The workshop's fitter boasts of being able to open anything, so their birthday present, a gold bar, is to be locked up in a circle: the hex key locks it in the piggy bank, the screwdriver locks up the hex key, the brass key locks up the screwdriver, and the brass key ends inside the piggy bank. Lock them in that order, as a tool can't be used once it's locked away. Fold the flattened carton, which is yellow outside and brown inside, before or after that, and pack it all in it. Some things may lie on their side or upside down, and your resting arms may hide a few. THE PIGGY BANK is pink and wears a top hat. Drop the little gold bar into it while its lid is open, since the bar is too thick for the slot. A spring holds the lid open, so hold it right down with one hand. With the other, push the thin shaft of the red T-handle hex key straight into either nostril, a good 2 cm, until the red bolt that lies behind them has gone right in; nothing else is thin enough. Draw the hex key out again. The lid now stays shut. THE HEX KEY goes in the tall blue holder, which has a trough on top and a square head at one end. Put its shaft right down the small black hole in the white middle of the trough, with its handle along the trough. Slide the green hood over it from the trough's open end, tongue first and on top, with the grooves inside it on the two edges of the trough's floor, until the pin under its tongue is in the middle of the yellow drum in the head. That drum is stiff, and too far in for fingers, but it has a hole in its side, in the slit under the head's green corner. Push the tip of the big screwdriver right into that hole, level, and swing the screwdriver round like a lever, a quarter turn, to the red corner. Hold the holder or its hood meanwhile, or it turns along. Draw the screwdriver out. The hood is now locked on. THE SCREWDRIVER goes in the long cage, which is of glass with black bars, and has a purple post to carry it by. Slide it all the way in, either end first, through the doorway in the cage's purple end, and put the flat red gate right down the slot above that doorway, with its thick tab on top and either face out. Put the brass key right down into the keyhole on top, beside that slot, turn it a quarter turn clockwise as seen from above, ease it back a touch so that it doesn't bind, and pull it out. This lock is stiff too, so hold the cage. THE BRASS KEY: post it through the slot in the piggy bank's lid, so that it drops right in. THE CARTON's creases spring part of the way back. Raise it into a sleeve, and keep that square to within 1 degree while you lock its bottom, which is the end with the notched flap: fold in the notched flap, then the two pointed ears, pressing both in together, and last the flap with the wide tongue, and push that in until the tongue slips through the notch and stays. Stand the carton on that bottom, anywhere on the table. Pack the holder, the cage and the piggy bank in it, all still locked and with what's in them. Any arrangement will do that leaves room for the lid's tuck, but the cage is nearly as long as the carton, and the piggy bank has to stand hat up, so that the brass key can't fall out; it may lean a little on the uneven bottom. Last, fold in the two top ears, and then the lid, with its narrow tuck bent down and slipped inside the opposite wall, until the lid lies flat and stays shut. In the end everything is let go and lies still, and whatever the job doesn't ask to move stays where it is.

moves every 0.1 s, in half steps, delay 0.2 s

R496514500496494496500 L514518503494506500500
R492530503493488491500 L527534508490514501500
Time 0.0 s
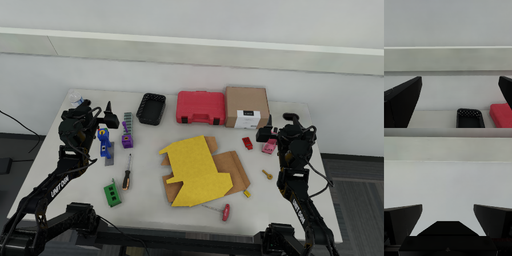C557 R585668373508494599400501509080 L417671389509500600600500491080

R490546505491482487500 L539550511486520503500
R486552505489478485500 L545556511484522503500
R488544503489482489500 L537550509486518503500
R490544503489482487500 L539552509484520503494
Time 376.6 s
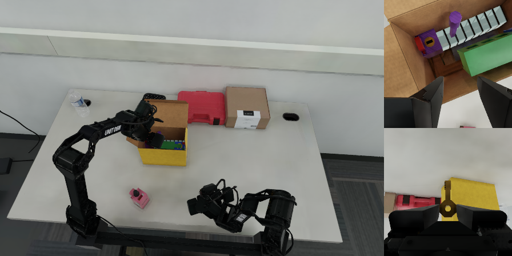C557 R515745332470559575406498465026 L455735382519596520589492455035

R440496497500482500490 L484502471498520498500
R423494496502478500490 L479504464498526498500
R450496496500486500490 L488502477498516498500
R452496496500486500490 L488502477498516498500
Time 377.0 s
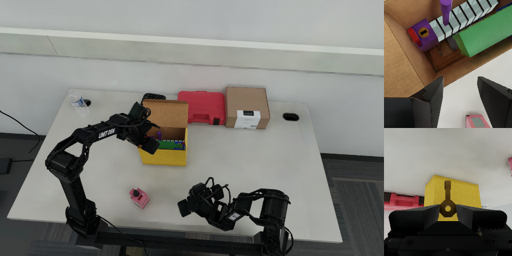C557 R502745331461559571412498453026 L451735376523596516581490443035

R439496495500484500490 L484504469498520498500
R423492496500480500490 L479504464498526498500
R450496496500486500490 L488502477498516498500
R452496498500486500490 L488502477498516498506
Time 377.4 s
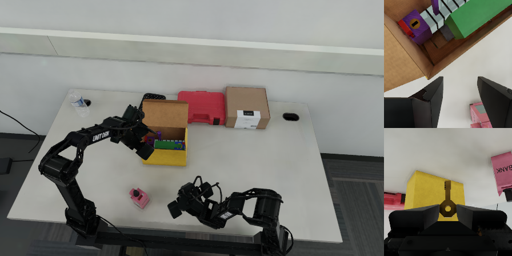C557 R491744331454559566417498445026 L448735371526596511574488434035

R440496497502482500490 L482504469498520498506
R423492496500478500490 L479502462498526498500
R452496496500486500490 L486502475498516498500
R452496496500486500490 L488504477498516498500
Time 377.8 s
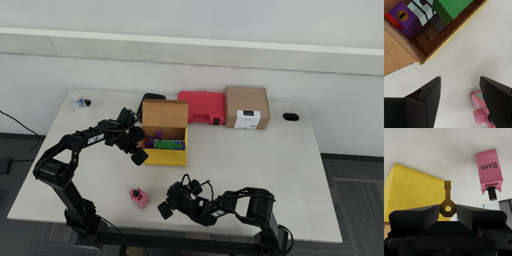C557 R480743330447559561424498435026 L445735365529595506564485424040

R440496497500484500490 L484504471498522498500
R423492496500480500490 L477504464498526498500
R452496496500486500490 L486504475498516498500
R452498496502486500490 L488502475498516498500
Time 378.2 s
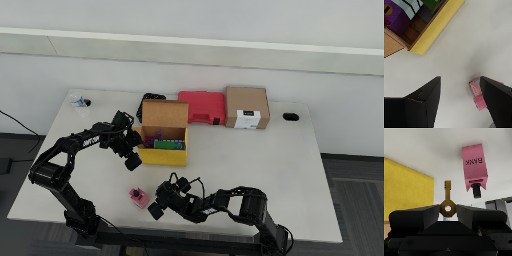C557 R468743329441559554431498428026 L442736359531595500552483416040

R442496497502482500490 L484502469498522498500
R436494497502482500490 L481502465498524498500
R456498497500488500490 L486502477498516500500
R466502497500490500490 L488502477498516498500
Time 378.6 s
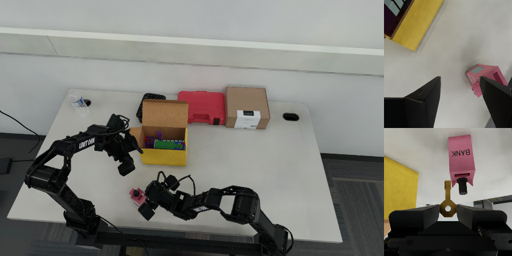C557 R456742329435559547440498420026 L439736353533594494539481410040

R468506497500490500490 L486502473498518498500
R470508496500492500490 L486502475498518498500
R476506498500494500490 L488502479498514498500
R486504501 L491502489500508500500
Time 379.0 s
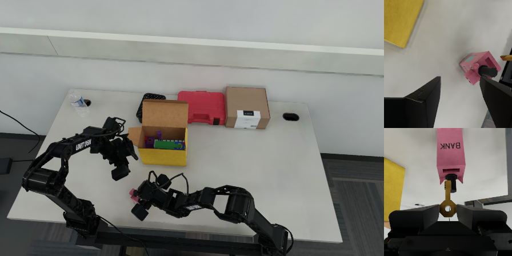C557 R450743329432559544445498417026 L436736349533594489529479407040

R492506499 L493502489500508500500
R496508500 L495500488498508498500
R496510500500498500490 L493502489498506498500
R494508500 L495502488500508500500
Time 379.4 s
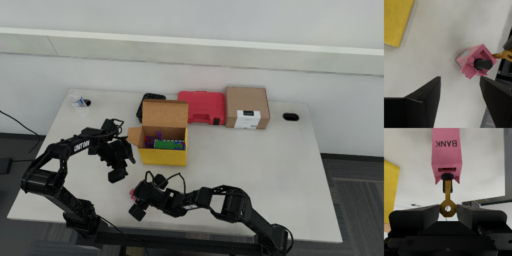C557 R449745328432559543446498416026 L435736347533593487524479405040

R494508498 L495502488498506500500
R498508500 L498500494
R500508500
R500504500
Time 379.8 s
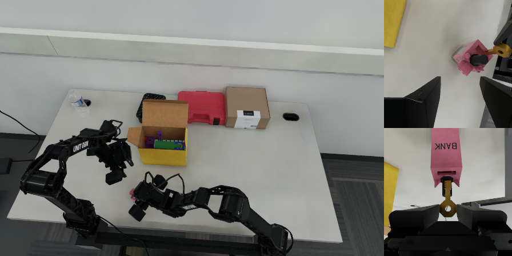C557 R448746328432559542446498416026 L434736345533593485520477405040

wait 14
R500504500500502500490
R500504500500506500490
R500508500498510500490
R500510500498512502490
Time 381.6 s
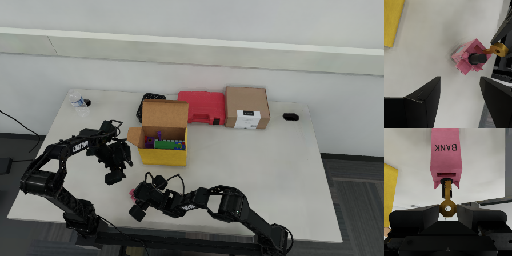C557 R448747328432559544445498417026 L434736345533593485520477405040

R500514500498510502490
R500516498500506500490
R498518498
R500520500
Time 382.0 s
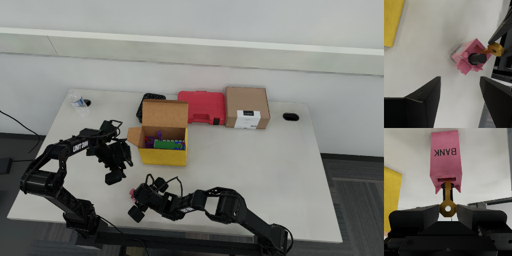C557 R449750328435559547440497420026 L434736345533593485520477405040

R500518500
R498516500
R498516500
R498516500
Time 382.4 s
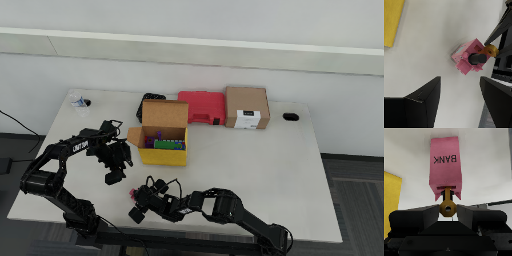C557 R449754328435559547440498420026 L434736345533593485520477405040

R500514500
R500510500
R500512500
R498510502
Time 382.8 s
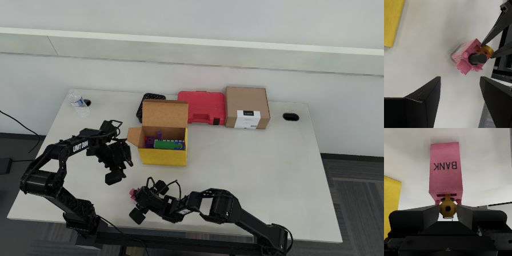C557 R449757328435559547440498420026 L434736345533593485520477405040

R498506502
R498504500
R498506500
R498506500
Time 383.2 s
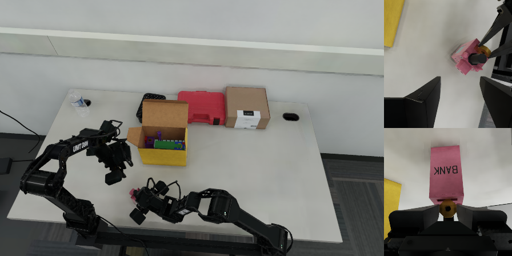C557 R449758328435559547440498420026 L434736345533593485520477405040

R500508498
hold
hold
hold
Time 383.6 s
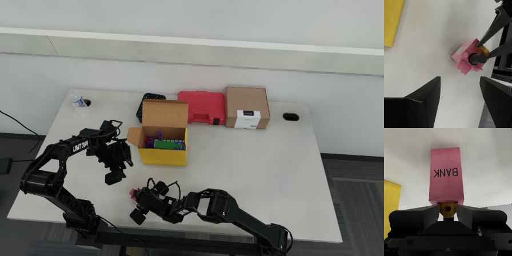C557 R449759328435559547440498420026 L434736345533593485520477405040

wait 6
R500498502500500500514
R502500502500500500512
R500500498500500500510
hold
hold
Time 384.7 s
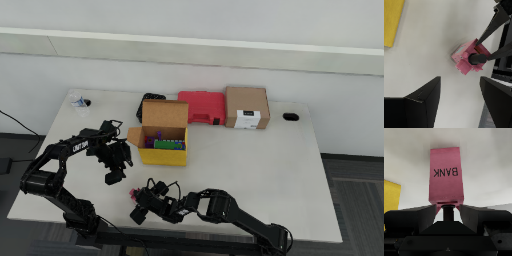C557 R449759328435559548440498420036 L434736345533593485520477405040

hold
hold
hold
hold
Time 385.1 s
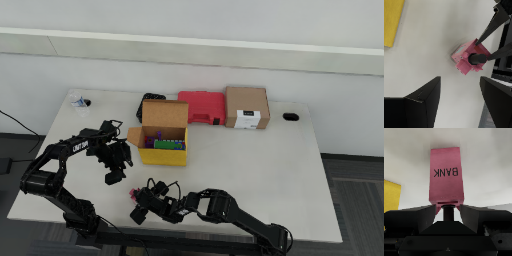C557 R449759328435559548440498420036 L434736345533593485520477405040

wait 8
R512490495 L504504496502492502500
R521482484 L505508490502484504500
R537474491 L511512483503474508500
R550470500498502498500 L515514481503468510500
R558470524496504494493 L514514479503468510500
R555472540496504494493 L513512481503470508500
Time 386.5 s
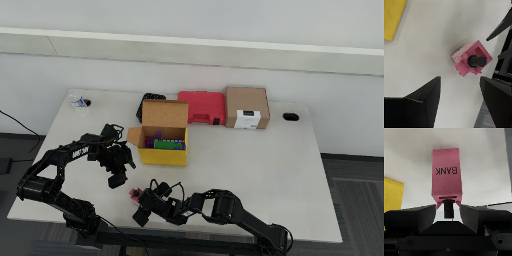C557 R455754327435559548439497421036 L436739341530595491536480409040

R549482538498502494495 L511510485502476506500
R545484541498502494493 L509510485502478506500
R546484545498502494493 L509512483502478506500
R550482554497504492500 L511512483503476508500
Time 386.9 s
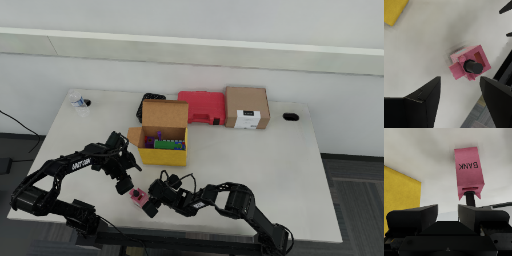C557 R466748335439563548437497422026 L438741338525597499555485418040

R533488534 L507506489502484504500
R533490532498502496494 L507506489500484504500
R541486539496502494494 L507508487502480506500
R550480552496504494500 L513512483502476506500
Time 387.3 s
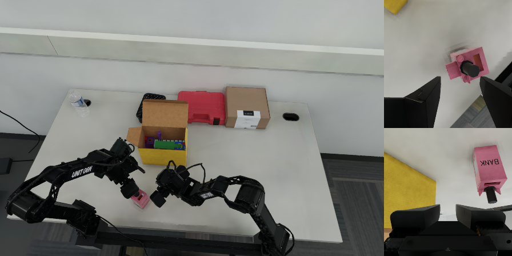C557 R472746342441565548436498424022 L439743335521598502563488423040

R533490534498502496500 L507508489502484504500
R533488534498502496493 L507506489500486504500
R541486541496502494493 L509508487500482506500
R550480554495504492495 L511510483502476506500
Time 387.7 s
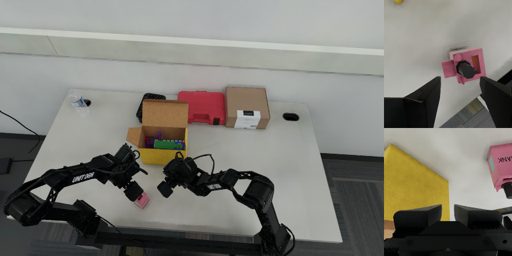C557 R481742351445569547434498425014 L441745332516599507574493434040

R531488534498502494500 L505506492502484504500
R531488532498502496500 L503506492500488504500
R541484541498504494500 L506504494500490504500
R550478554498506494500 L507506489500488504500
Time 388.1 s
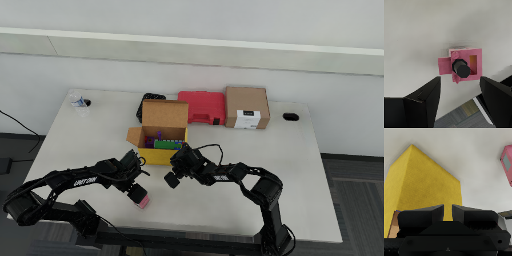C557 R487740358448572546432498426012 L442746330512599509581496441040

R533488534 L504504496502492502500
R531488534498500496489 L502502498
R539482543496502494489
R550480552495504492500 L502500500500498500500
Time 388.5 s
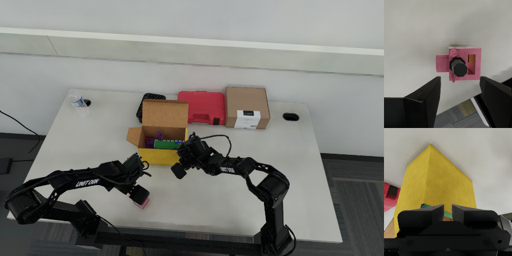C557 R495736366451574546431499428004 L442747329509599511585498447040

R531486534
R531488532498502496500
R537482541498502496500
R548480550496504494500
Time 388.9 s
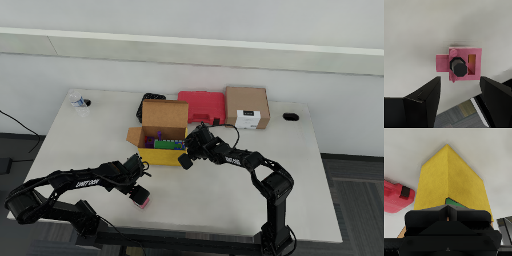C557 R502733374455577545429500429000 L442747329509599511585498447040

R533490534
R526492526498500496500
R524492526498500496500
R526490526
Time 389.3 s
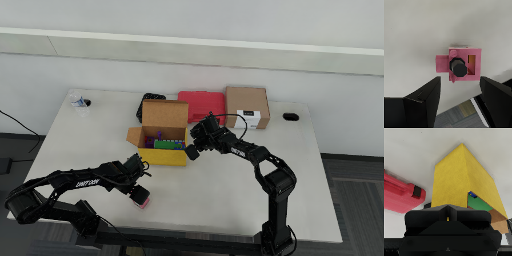C557 R509730382457579545428500431000 L442747329509599511585498447040

R520494521498502498500
R515498515
R511496511500500498500
R511496511
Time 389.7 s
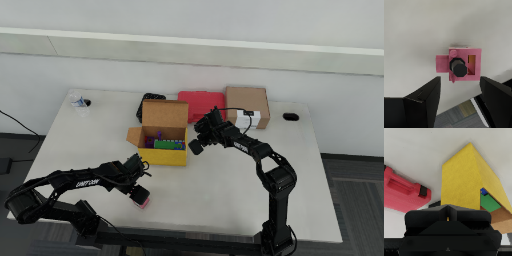C557 R514728387459580544427500432000 L442747329509599511585498447040

R509496509500502498500
R507500508
R509500509
R509498509
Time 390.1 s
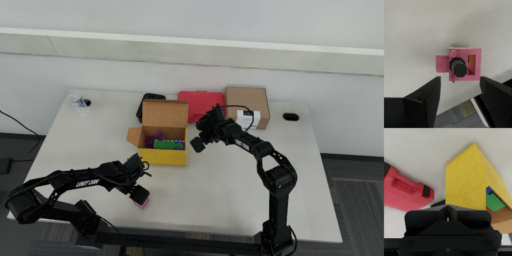C557 R516727388460580544427501432000 L442747329509599511585498447040

R506498506498500498500
hold
hold
hold
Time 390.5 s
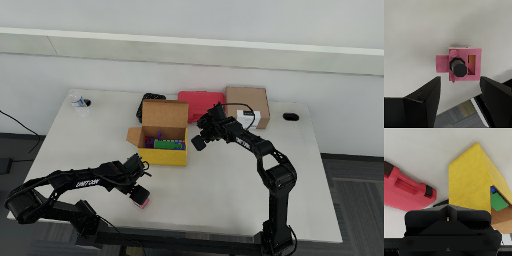C557 R517727389461581544426501432000 L442747329509599511585498447040

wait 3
L502510500
L502520502
L502528502
L502528502
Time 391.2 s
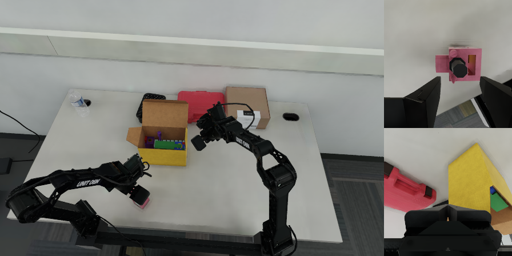C557 R517727389461581544426501432000 L443749329509599511585498447040

L502524502
L502516502
L500512500498500500500
L500512500
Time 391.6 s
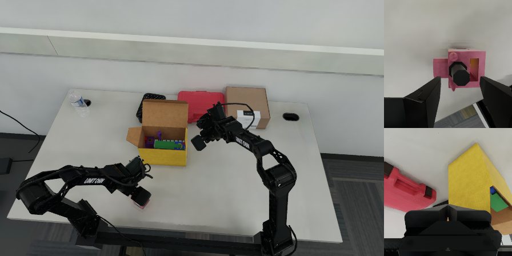C557 R517727389461581544426501432000 L443753330509599511585498447040

L502512500
L502512500
L502510500
L500508500
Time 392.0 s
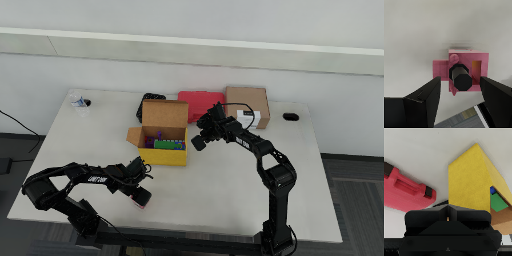C557 R517727389461581544426501432000 L443755330508599511585498447040

L500506500
L500504500500500500460
L500502500500500500460
L502500500500500500473
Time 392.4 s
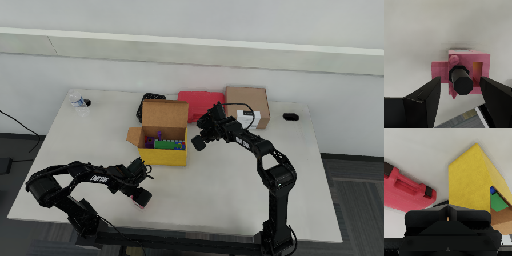C557 R517727389461581544426501432000 L443757330508599511585498447027

L500500500500500500483
L500500500498500500483
L500500500500500500483
hold
hold
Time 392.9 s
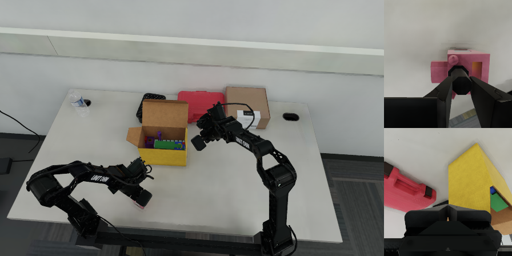C557 R517727389461581544426501432000 L443757330508599510585498448018

hold
hold
L502484504500502500490
L502466506500504500490
L512438523502512500490
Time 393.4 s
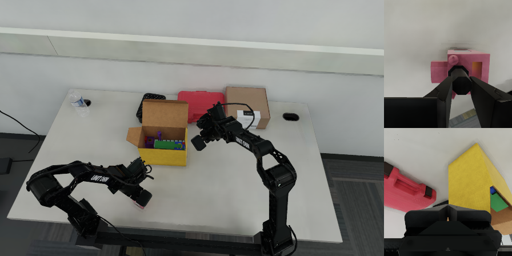C557 R517727389461581544426501432000 L443756330509599511585498447018

L514422531502520502490
L519406543504528502490
L518398545504534502490
L509392539504534502490
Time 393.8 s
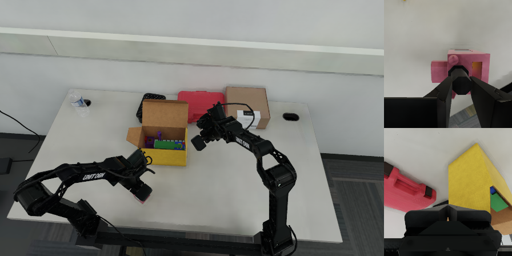C557 R517727389461581544426501432000 L446742336509599510578499437018

L505388536504534502490
L496390524504534504490
L491388519504534504490
L494404531506536502490
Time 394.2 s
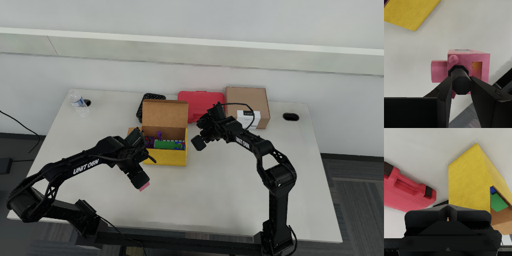C557 R517727389461581544426501432000 L447721343510599509561501421018

L499418542506536502490
L509450558506532502490
L515470569506530502490
L515484565504524502490
